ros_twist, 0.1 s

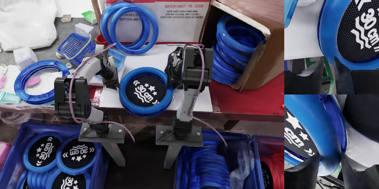R 256 -147 52, 0 44 -90, 7 -90 -44, 37. L 217 134 97, 26 -27 -93, 13 -94 31, 18. Camera -313 -55 872, 53 6 -84, 5 -100 -4

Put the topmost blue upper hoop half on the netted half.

right_twist: {linear: {x: -0.005, y: 0.000, z: -0.004}, angular: {x: 0.00, y: 0.00, z: 0.00}}
right_gripper: {position: 0.000}
left_twist: {linear: {x: 0.005, y: -0.008, z: -0.028}, angular: {x: 0.00, y: -0.03, z: 0.00}}
left_gripper: {position: 0.018}
